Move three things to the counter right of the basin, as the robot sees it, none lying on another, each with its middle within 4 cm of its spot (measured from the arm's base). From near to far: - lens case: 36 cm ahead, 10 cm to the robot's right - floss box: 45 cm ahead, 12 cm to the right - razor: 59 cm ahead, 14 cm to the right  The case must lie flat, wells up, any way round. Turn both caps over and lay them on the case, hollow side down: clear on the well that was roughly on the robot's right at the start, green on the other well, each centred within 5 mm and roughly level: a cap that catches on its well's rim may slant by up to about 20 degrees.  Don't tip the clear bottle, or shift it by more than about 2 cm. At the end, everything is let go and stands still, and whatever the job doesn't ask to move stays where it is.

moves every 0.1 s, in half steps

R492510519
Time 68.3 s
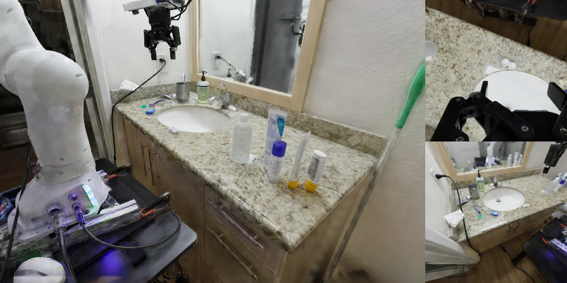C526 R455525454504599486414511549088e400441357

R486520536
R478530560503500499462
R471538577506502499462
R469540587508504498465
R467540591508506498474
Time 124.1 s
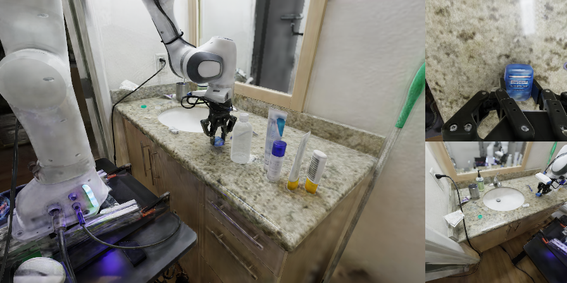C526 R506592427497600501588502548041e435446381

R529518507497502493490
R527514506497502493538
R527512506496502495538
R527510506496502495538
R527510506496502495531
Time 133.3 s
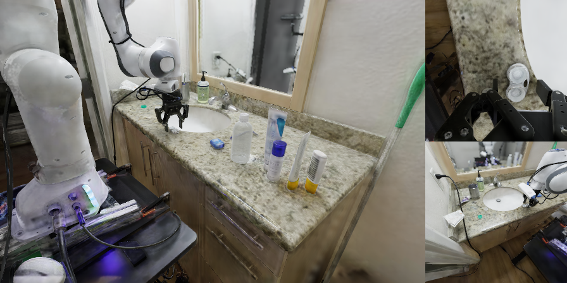C526 R460593457500600500582500557061e422444386

R503506502
R503506502
R503504502
R503502502
R505502503
R505502503
R504502505
R502502504
R502502504
R502502504
R502502504
R502502504500498500460
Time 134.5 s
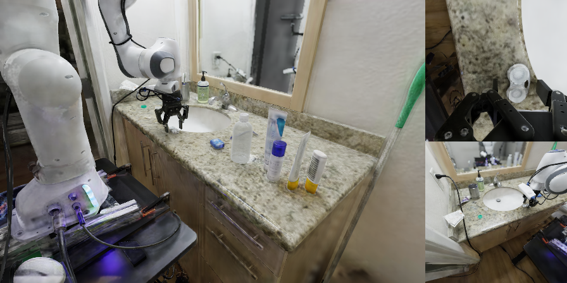C526 R460594457500600500582500557060e422445386

R502500504500498500460
R502500504500498500460
R503500502500500500460
R503500502500500500460
R503500502500500500466
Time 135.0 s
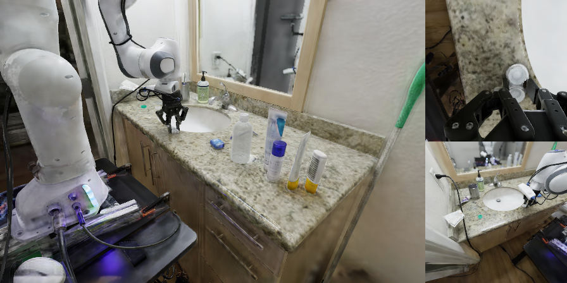C526 R460594457500600500582500558034e422445386

R503500502500500500466
R503500502500500500466
R503500502
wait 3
R499490502
R499478502
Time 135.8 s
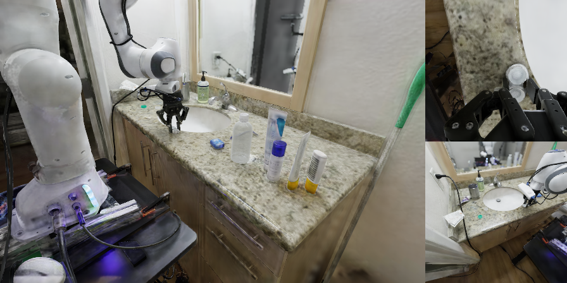C526 R460594458501600500582499557034e422445386

R497460501
R495442497
R493446493
R489456491
R485470490
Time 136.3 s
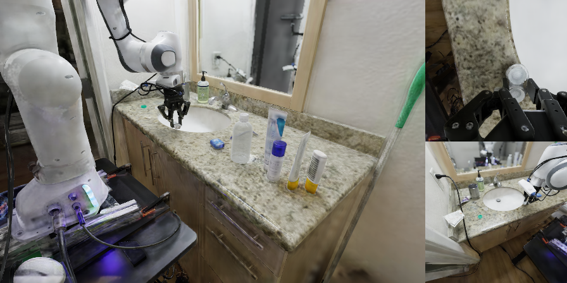C526 R462589459502600501582498557034e420444384

R483482489
R485490490
R489494491
R493498493
R494500494
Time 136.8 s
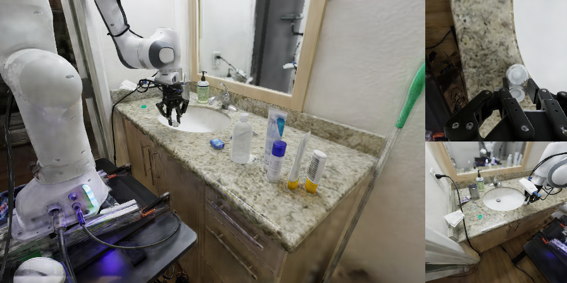C526 R461586458501600500582499557034e418443382

R496502495
R496502495
R496502495
R496502495
R496502495
R498502496
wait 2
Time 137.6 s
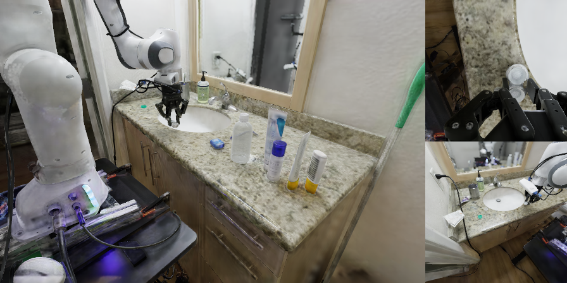C526 R460587457500600500582500558034e417443381

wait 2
R505480496500498500490
R508460491500496500490
R524454468500492500490
R541454445500490500490
R557466425500490500490
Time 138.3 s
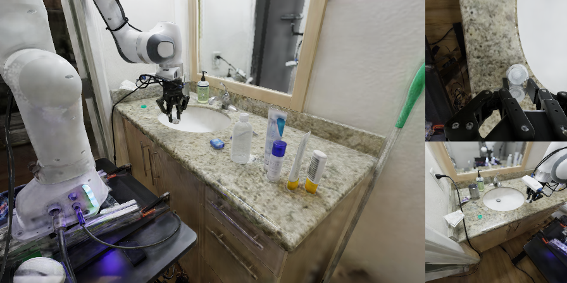C526 R463581454500600500579500561034e414442377

R563478412498490499490
R562490409498490499490
R558496411498490499490
R559498414498490499490
R560498415498488499490
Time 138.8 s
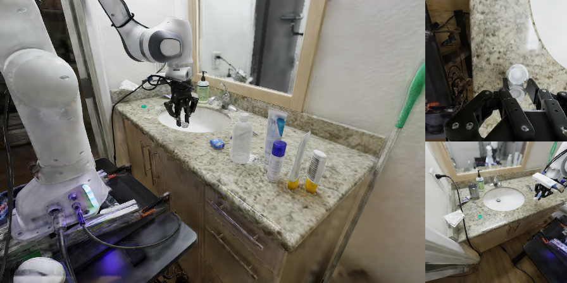C526 R473579439500600500575500566034e411441370

R561498414498488499490
R564500413498488499490
R564504413499488497490
R564510413498488496490
R561524418498488496490
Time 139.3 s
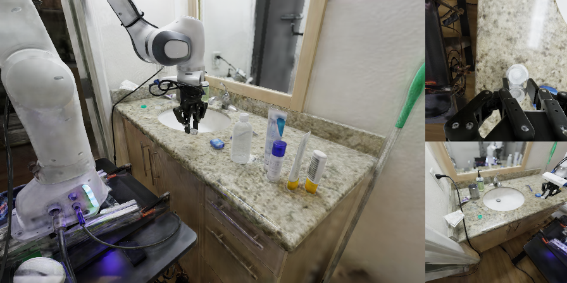C526 R483580424498600501571501571034e412441367

R557534427496488495490
R549536444496490495490
R540544461496492495490
R531550475496494495490
R526552481496494495490
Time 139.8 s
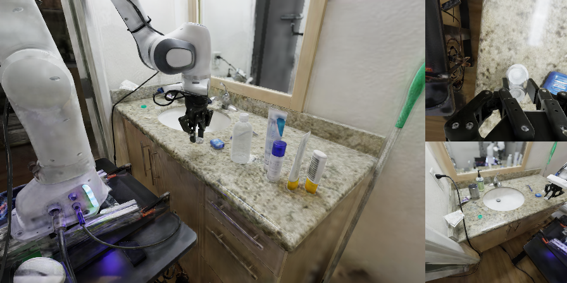C526 R487585417499600502568500573034e415441368

R524546485495496497490
R523542487495496497490
R524536489
R524534489
R524530489
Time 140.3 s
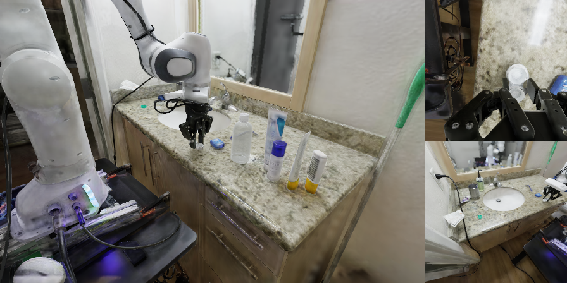C526 R488590416499600501567500574034e420441371

R523530491
R523530491
R523524491
R523520491
R522516493498498496538
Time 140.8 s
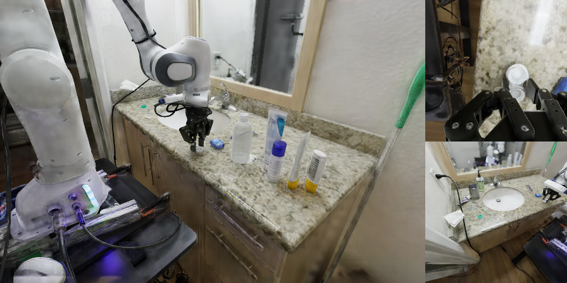C526 R488592416499600501567500574034e422442373

R522512493498498496538
R522512493498498496538
R520512492498498496530
R520512492497498498521
R520512492497498498512
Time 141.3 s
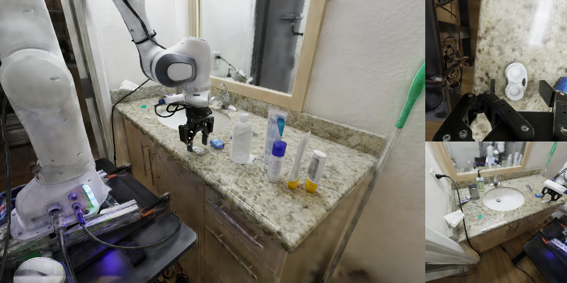C526 R488592416499600501567500574070e422442373

R520512492
R520512492
R520512492
R519510493
R517508497
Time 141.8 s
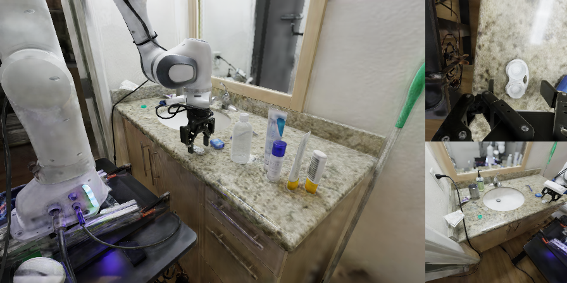C526 R489594415499600500567500575071e423442373

R512504500
R508502503
R506500502
R506498502
R504498501
R504498501
R504498501
R504498501
R504498501
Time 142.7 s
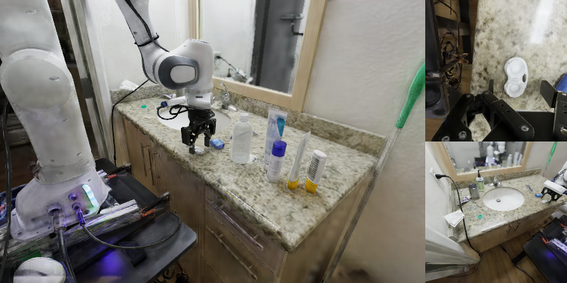C526 R490594415500600500566501575071e424442374

R503498502
hold
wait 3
R499478502
R499454502
R491430513504500505488
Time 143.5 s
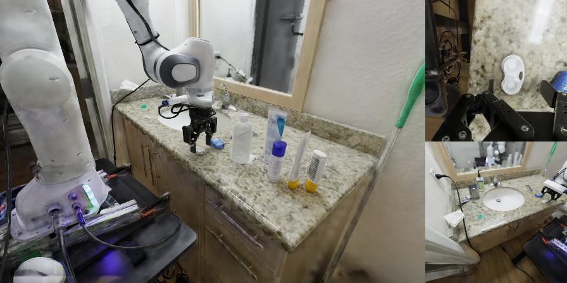C526 R491592415500600500566500575070e423442373

R480410523507498512488
R463414545511498517491
R449424567515496522500
R438448584516494523500
R434466593517492525500
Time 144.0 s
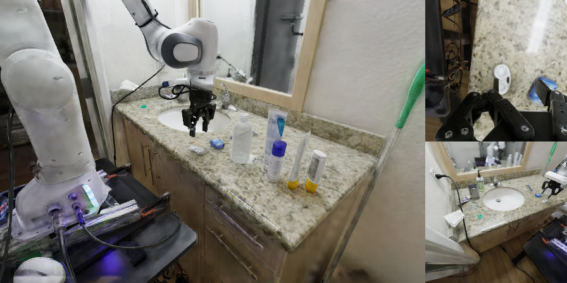C526 R488580424493600504565502576059e416441369

R435480596517490525500
R435488599517490525500
R439494601514492526500
R439498601514492526500
R439500604514492526500
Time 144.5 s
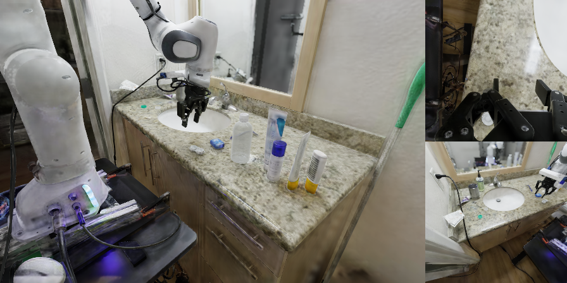C526 R479578438482598511562503578059e418441371

R439500604516492527500
R438500605516490527500
R440500606516490527500
R440498606516490527500
R440498606516492527500
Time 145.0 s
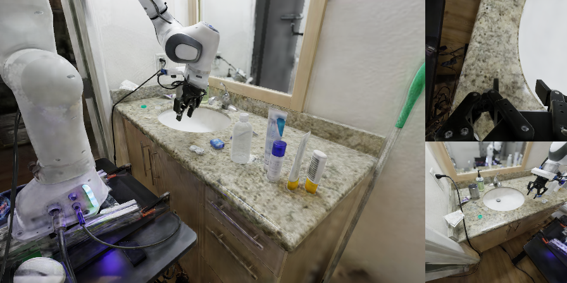C526 R470579456468593518558504582059e423443380

R439498608516492527500
R437496607516492527500
R437496607516492527500
R437496607517492528500
R437496607517492528500
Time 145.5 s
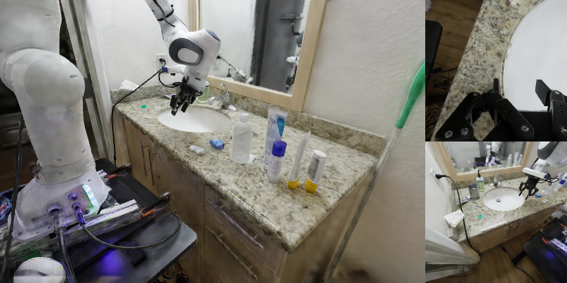C526 R462579470457588522554505584059e427446387

R439496608517492528500
R438494610517492528500
R438494610517492528500
R435494610517492528500
R435492610517492528500
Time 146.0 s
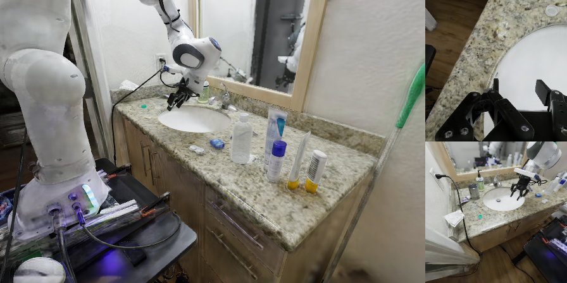C526 R453579488445579527549505587059e433451397

R435492610517492528500
R437492611517492528500
R438490610519492526500
R438490610519494526500
R436490609517494528500
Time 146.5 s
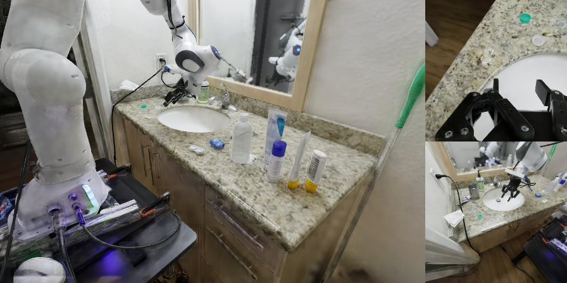C526 R445579505434569530545504589059e438458406

R435490610517492528500
R435490610517492528500
R435492610519492529500
R434496608519494529500
R437500600517494528500
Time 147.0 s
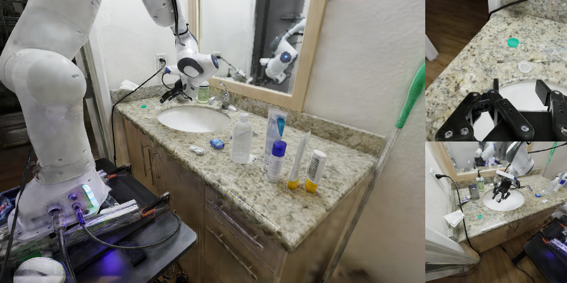C526 R436580521425558532541503591059e443467414

R448500583515496524500
R453504567513496520500
R458504556513496520500
R459504547512496518500
R463502542511498517500
